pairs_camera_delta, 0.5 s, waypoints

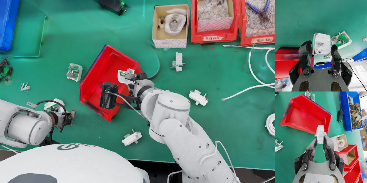R -19 -32 707, -39 -37 84, 18 -93 -32, 21. L -288 91 882, 12 -6 99, -96 -28 10, 61. Camera 850, -23 -22 -95

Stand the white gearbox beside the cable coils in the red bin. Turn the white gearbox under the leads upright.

R: position x=-60 y=-46 z=+17 rotation rx=-13.6 ry=+7.4 rz=+13.0 grip=-21 | L: position x=-2 y=-1 z=+3 rotation rx=+12.4 ry=+6.0 rz=-14.9 grip=-41
